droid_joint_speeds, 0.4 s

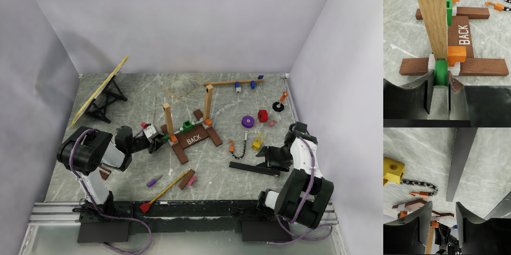R joints -23 71 41 -59 -13 74, 189 -310 74, 12 19 -97, -99 13 -10, 39. L joints -18 104 19 68 43 13, 306 94 54, 48 -86 -20, -88 -48 -3, 20. Camera -180 -11 963, 51 -2 -86, -1 -100 1

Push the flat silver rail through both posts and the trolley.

[0.00, 0.03, -0.09, 0.10, -0.01, 0.08, 0.54, 0.00, -0.01, 0.00, -0.01, 0.00, 0.00, 1.00]
